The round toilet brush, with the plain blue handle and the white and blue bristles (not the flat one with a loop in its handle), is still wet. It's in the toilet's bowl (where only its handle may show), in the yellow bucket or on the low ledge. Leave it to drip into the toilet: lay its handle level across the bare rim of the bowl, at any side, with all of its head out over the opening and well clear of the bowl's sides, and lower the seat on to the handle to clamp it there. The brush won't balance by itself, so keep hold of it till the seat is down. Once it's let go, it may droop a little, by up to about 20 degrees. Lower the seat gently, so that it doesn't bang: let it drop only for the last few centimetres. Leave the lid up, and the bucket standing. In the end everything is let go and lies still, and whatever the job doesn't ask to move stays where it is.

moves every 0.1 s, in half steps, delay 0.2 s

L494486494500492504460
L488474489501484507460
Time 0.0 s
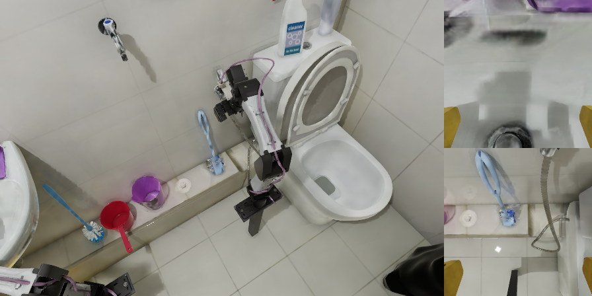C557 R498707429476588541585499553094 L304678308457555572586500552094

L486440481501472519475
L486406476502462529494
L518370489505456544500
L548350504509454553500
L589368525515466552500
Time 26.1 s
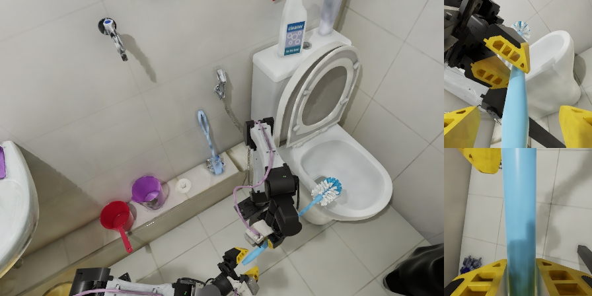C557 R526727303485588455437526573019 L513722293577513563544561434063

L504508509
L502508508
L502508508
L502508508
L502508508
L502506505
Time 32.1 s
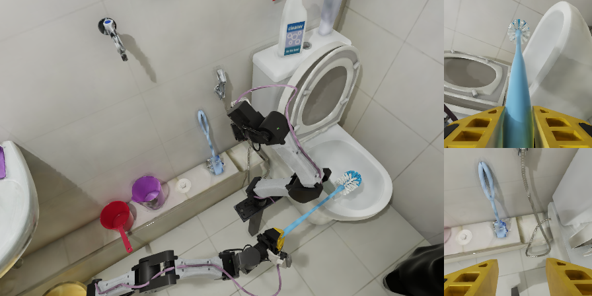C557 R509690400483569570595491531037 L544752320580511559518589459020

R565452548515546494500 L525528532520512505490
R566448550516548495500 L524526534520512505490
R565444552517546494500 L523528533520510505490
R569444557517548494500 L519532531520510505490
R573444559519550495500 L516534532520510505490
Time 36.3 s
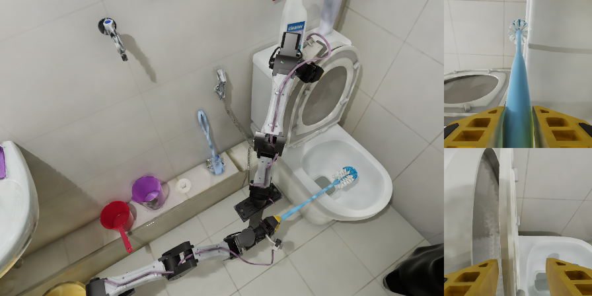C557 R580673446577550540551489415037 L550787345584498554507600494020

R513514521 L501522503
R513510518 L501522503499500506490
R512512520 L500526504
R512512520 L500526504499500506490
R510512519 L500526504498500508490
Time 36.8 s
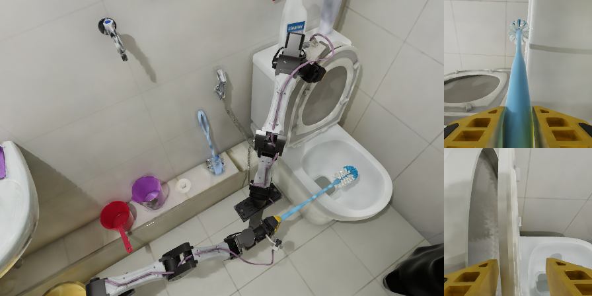C557 R582675448576551540552490415037 L550788345584497554507600495020

R505508516 L500522504496500507490
R501506514 L500520504496500507490
R500504512 L500516504496500507490
R500504512 L500514504497500505490
R500504509 L501514503497500505490
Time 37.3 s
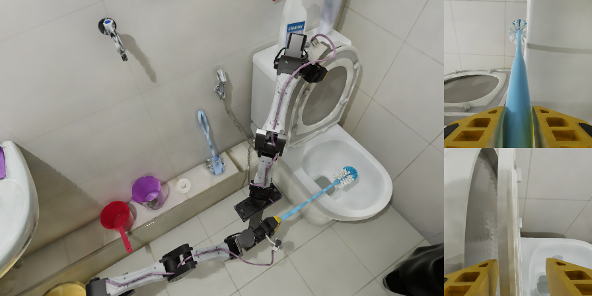C557 R584676449576551541552490415037 L550789345584497554507600495020

R500504509 L499510502
R500504509 L500506500
R501504507 L500504500
R502504505 L501504498
hold
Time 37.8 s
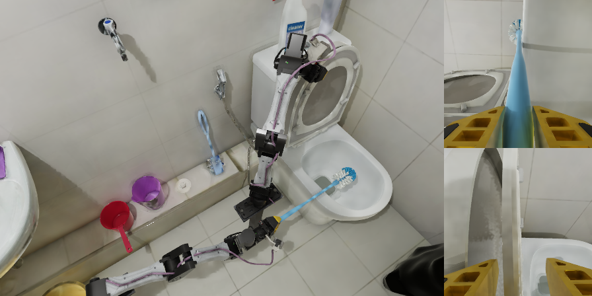C557 R583676450575551542553490416037 L550791346584499554505600494020

hold
hold
hold
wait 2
L498504499
L498504499
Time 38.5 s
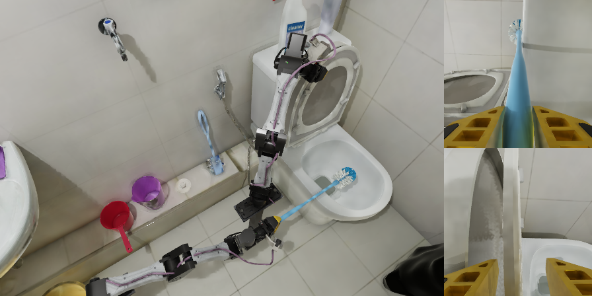C557 R584676450575551542553490416037 L550791346584499554505600494020

L498504499
L498504499
L498504499
L498504499
hold
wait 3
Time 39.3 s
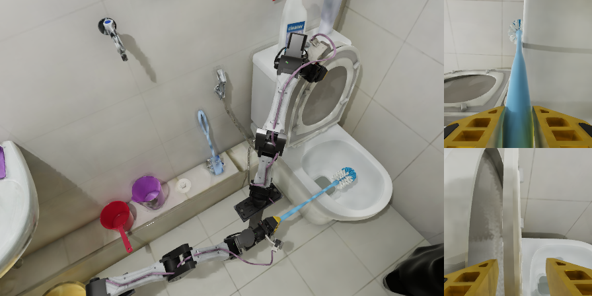C557 R584676450575551542553490416037 L550791346584498554506600494020

hold
R499502502497500501494
R499502502497500501494
R500500500497500501489
R497502496497500501489
R498502495497500501489
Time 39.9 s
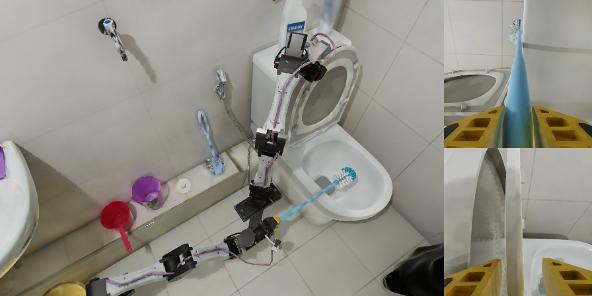C557 R584676451575551542554490416028 L549791346584498554506600494020

R498498492497500501489
R497496489498500499490
R497492485500502500492
R496492486500502500495
R496492486500502500495
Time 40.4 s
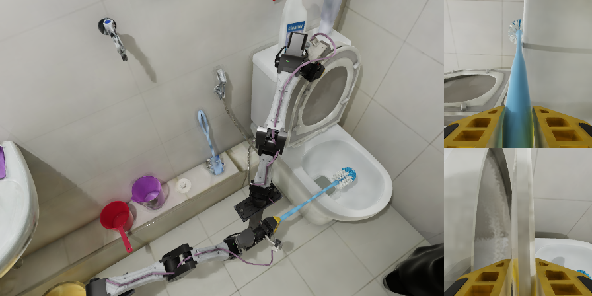C557 R584678452575552542554490417015 L550791346584498554506600494020

R511492467506502501504
R524492449511502504500
R538494427518502508500
R543496419521500507500
R533496436519500504500
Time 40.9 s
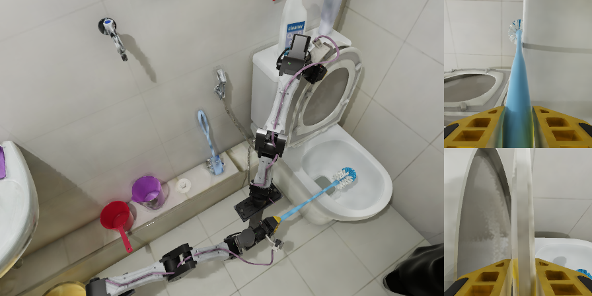C557 R586677448574552543554494416015 L550791346584499554506600494020

R531500440519498504500
R535502437520500502500
R541506427523500504500
R528504447517500503500
R528506447517500503500
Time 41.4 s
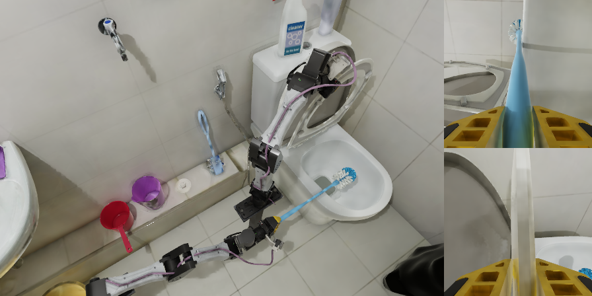C557 R595678434571550550553509416015 L550791346584499554506600494020

R532510442520500502500
R540514428524500502500
R528510449518500501500
R527512451518500501500
R530514446520502502500
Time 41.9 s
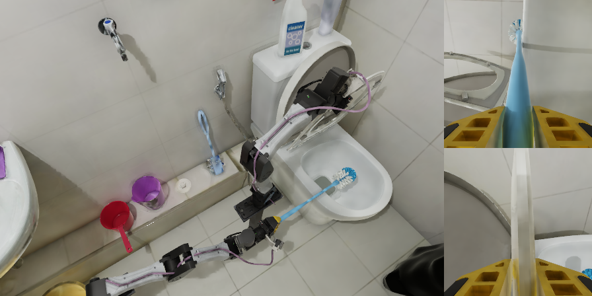C557 R603681421569546556551523417015 L550791346584499554506600494020

R538522432524502502500
R527514451518502501500
R527516451518502501500
R529520448520502502500
R537528434524504502500
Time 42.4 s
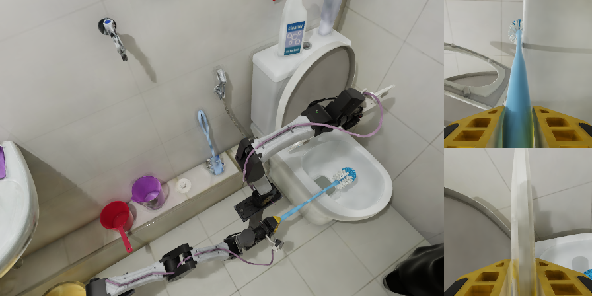C557 R610686410567542561549535421015 L550791346584499554506600494020

R526518453519504499500
R525520455519504499500
R527524451521504500500
R534532439524504502500
R526522453518504501500
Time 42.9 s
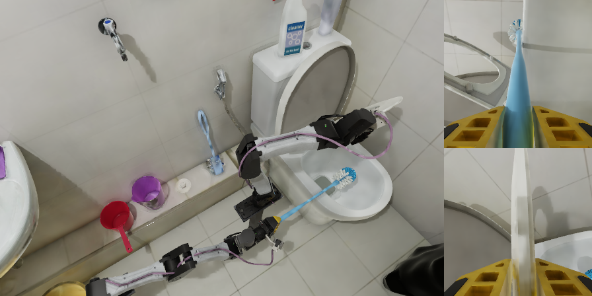C557 R616692400567537565546547425015 L550791346584499554505600494020

R526526453517504503500
R528530449520506502500
R534540439523506504500
R526528453518506501500
R524530454518506501500
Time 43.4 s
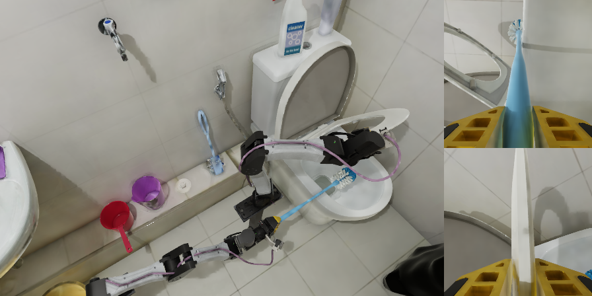C557 R622700390566532568543559431015 L550791346584499554505600494020

R526534450520506502500
R533548441523508504500
R525534452519506504500
R524536454519508504500
R524540454519508504500
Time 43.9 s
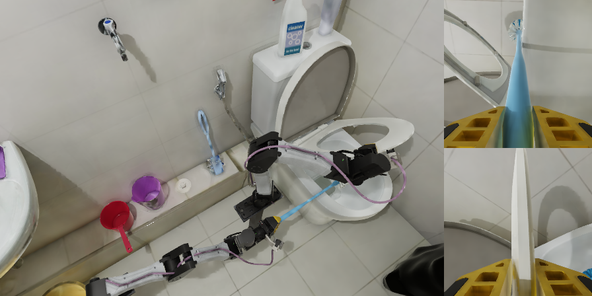C557 R629711380566526571537570439015 L550791346584499554505600494020

R529552443522510505500
R524538454519508504500
R522540457519510504500
R523544455519510504500
R527558448522512505500
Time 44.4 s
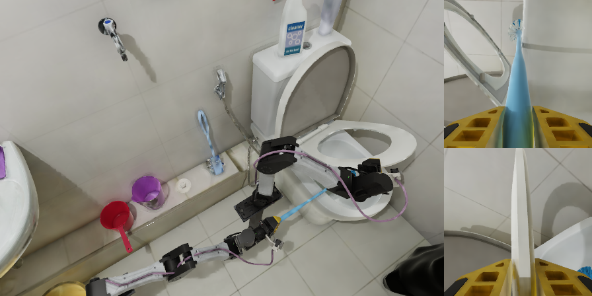C557 R632720373566522572533578446015 L550791346584499554505600494020

R522544457518510505500
R521546459518510505500
R520548461518510505500
R524562454521512507500
R517544461516512504500
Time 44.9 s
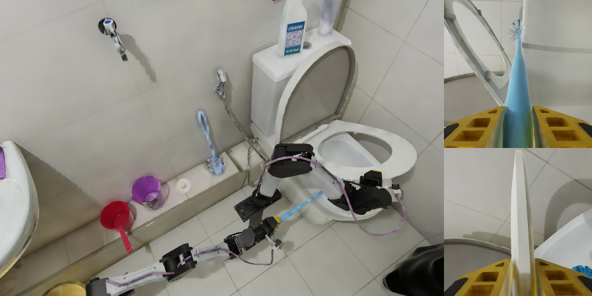C557 R636732367567518572526585454015 L550791346584499554505600494020

R516546463516512504500
R516550463518512505500
R519568458521514507500
R515548465516512504500
R513548468516514504500
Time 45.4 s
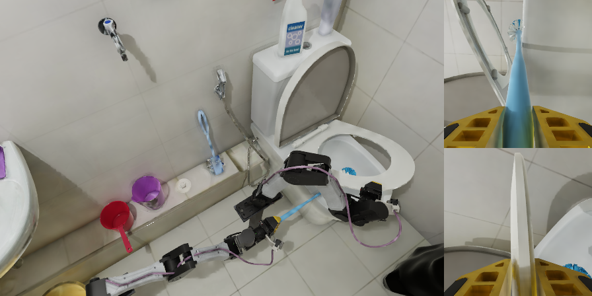C557 R640745362568514572519591464015 L550791346584499554505600494020

R513552468518514505500
R515568465520516509500
R512548470515514506500
R510548474515514506500
R510554474517514507500
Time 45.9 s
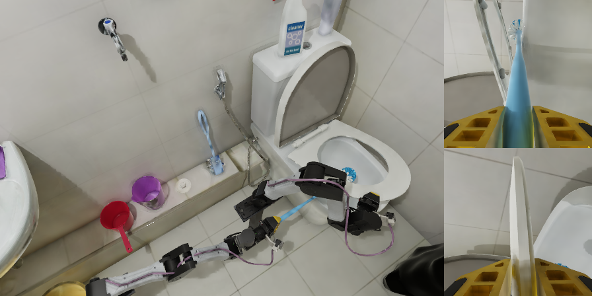C557 R642759358570512571511596474016 L550791346584499554505600494020

R511568472518514508500
R509554475517512507500
R505542478513512505500
R505532480510512503500
R505530480510512503500
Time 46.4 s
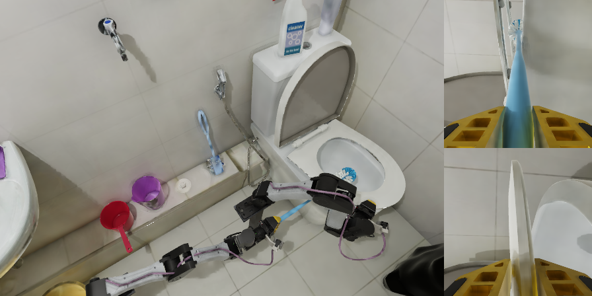C557 R643772355571510569503599483016 L550791346584499554505600494020

R505528480510512503500
R504524481508512502500
R504520481508512502500
R502516480506512501500
R502514480505512503500
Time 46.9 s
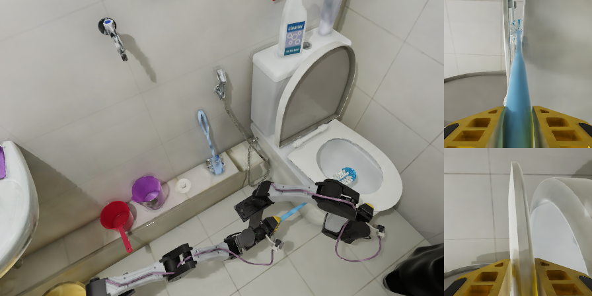C557 R643780355572508569499599489016 L550791346584499554505600494020

R502514480505512503500
R502516480505512503500
R502514480505512503500
R502510480503512502500
R502504480502512501500
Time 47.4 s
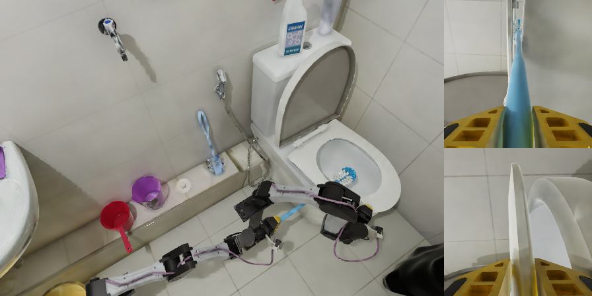C557 R643782355572508569498600491016 L550791346584499554505600494020

R502502480502512501500
R502502480502512501500
R502502480502512501500
R502502480502510501500
R503502483502510501500
R503502483502510501500
R503502483502510501500
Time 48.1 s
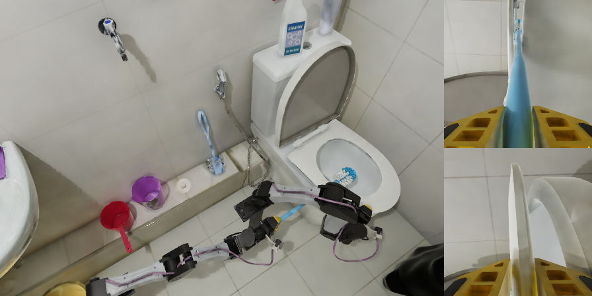C557 R643783355573508568498600491016 L550791346584499554505600494020

R503502483502510501500
R503502483502510501500
R503502483502510501500
R503502483502510501500
R503502483502510501500
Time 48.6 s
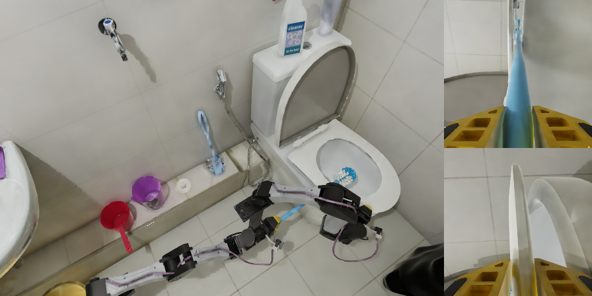C557 R643783355573507568498600492016 L550791346584499554505600494020

R503502483501510503500
R503502483501508503500
R503502483501508503500
R503506483498508503514
R503510483497508505505
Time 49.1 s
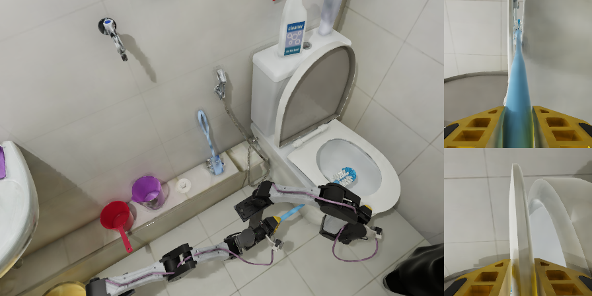C557 R643783355573507568498600492016 L550791346584499554505600494020

R504516481496510507508
R504526481493512508500
R506526473492518510500
R508530465491524511500
R512530454490532513500
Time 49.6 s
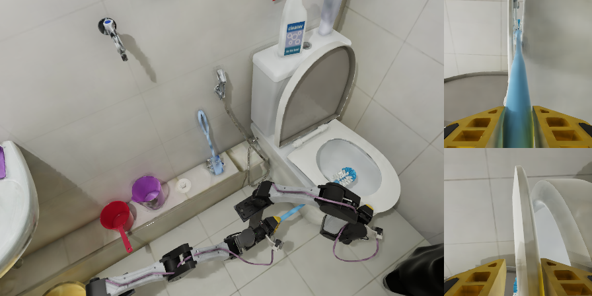C557 R644782354573507568498600493025 L550791346584499554505600494020

R516530447490536513500
R521530434489542512500
R526528425489546515500
R528524417489550516505
R528518417489552519505
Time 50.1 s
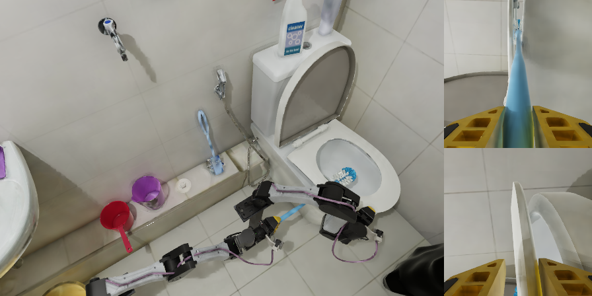C557 R646782350581510558494599492026 L550791346584499554505600494020

R525494434486544517512
R528464463483530514510
R529444482483520514516 L500500500500500500540
R525444491483514514511 L500500500500500500540
R517454503486508517516 L491498495500500500540
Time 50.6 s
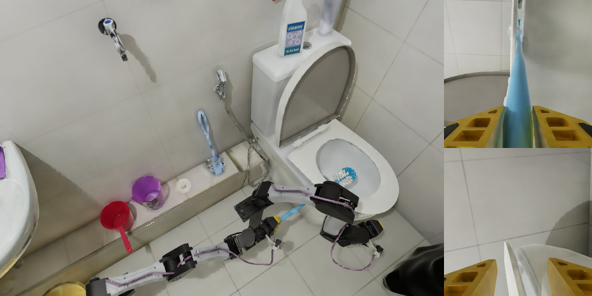C557 R650785333593524528477597494042 L550791346584499554505600494024

R514462508489504519511 L484486489503500495512
R511462513490500517506 L471468482505500491506
R514456517490496513500 L468446475506500485500
R513454521490494510500 L457450467506500485500
R512456523491492509500 L452454466507500483500
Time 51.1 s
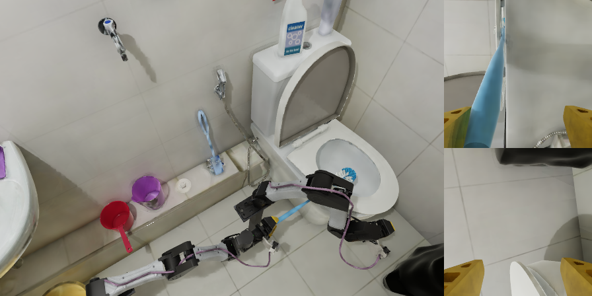C557 R652778328591538515463593494060 L545796344584507554498600491069

R513462526490490506500 L462450470507500483500
R512466527491488500500 L473438471508500482500
R511470529492486498500 L482420474509500475500
R513468530492486493500 L491400479511500472500
R514464528491484491500 L497388485513500468500
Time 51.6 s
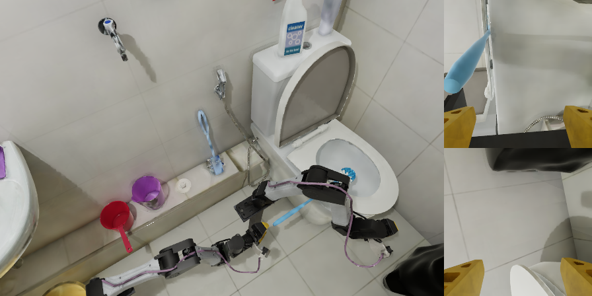C557 R652776327589544512456590495060 L535803339583513553491599489069

R516460529491484491500 L498392487512500470500
R516462525491486491500 L497400489511500472500
R513470518495488493500 L495410488510498474500
R506486510498492495500 L496416486509498475500
R499502506 L498416487509500475500
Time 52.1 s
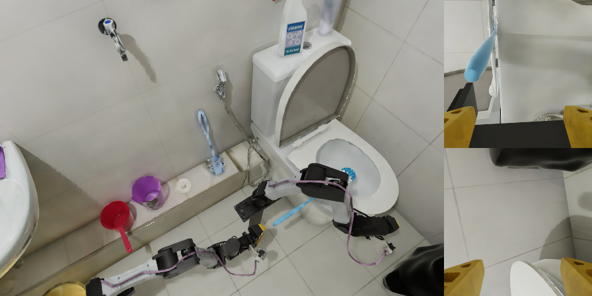C557 R654772330589542514459590489060 L531800337584511553494599490069

R496506503 L505414491509500475500
R497506501 L507412495509500475500
R497508498 L511414497509500475500
R497508498 L511416497509500475500
R497508498 L511418497508500477500
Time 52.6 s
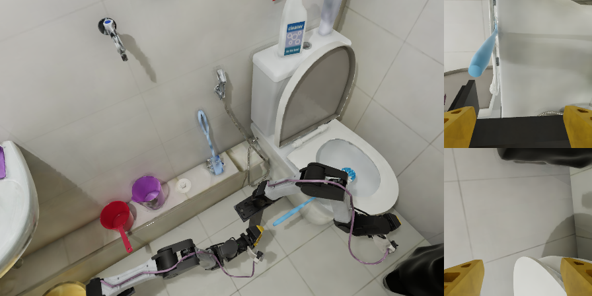C557 R655771331589541517460591488060 L530799336584510554494599490069

R498508499 L511420497508500477500
R498506499 L509426496507500479500
R498506499 L506442497506500481500
R498506499 L501470498504500489500
R497506501 L497496498
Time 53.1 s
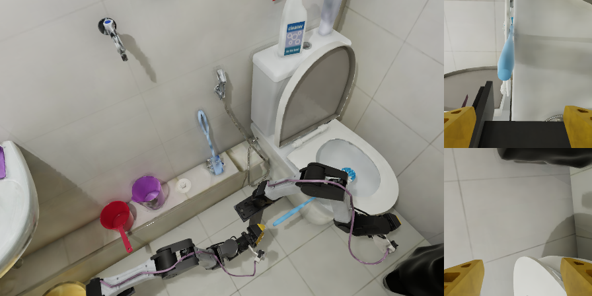C557 R655771331589541517460591488060 L532791335584503554501600493069

R497506501 L496510500
R497506501 L497514501
R498506499 L497512501
R500504500 L497512501
R500504500 L500512500
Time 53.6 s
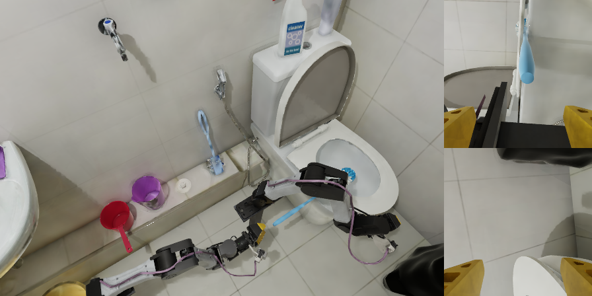C557 R654771331589541517460591488060 L532788335584498554506600494069

R500504500 L500512500
R498506499 L499512502
R498504499 L500512500
R500504500 L500512500
R500504500 L500510500
R500504500 L500510500
L500510500
L500510500
L499510502
L500508500
L500508500
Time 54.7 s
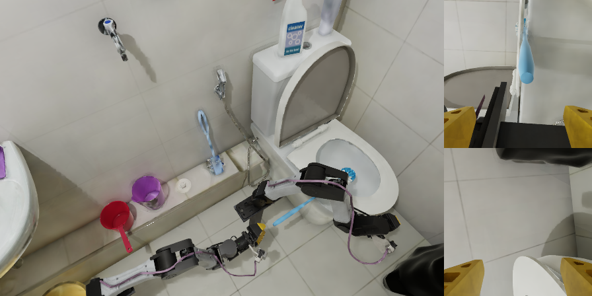C557 R654772331589542517460591489060 L532788335584498554506600494069

L500508500
L500506500
L498506499
L498504499
hold
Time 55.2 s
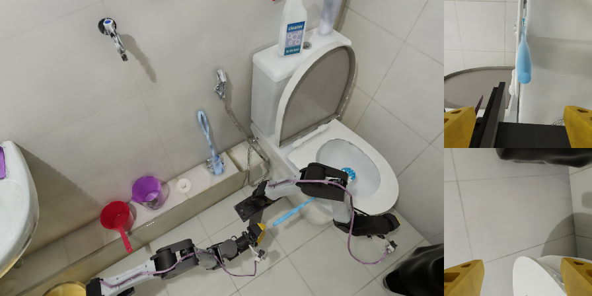C557 R654772331589542517460591489060 L532788335584499554505600494069

hold
hold
hold
hold
hold
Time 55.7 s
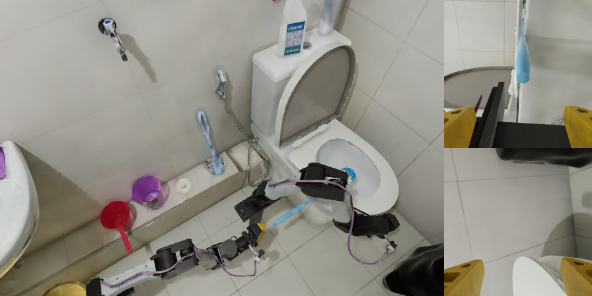C557 R654772331589542516460591489060 L532789335584499554505600494069

hold
hold
hold
hold
hold
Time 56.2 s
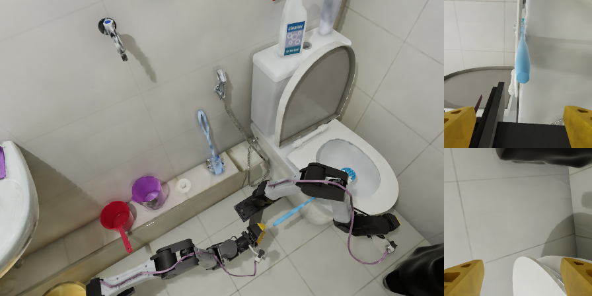C557 R654772331589542516460591489060 L532789335584499554505600494069

hold
hold
hold
hold
hold
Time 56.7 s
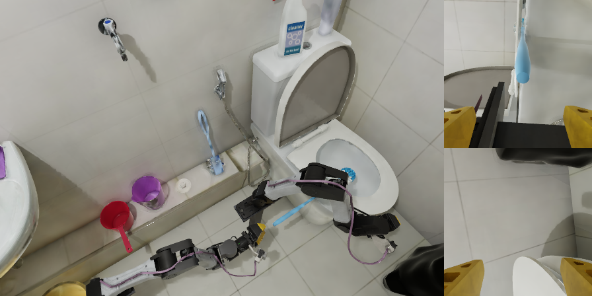C557 R654772331589542516460591489060 L532789335584499554505600494069

done
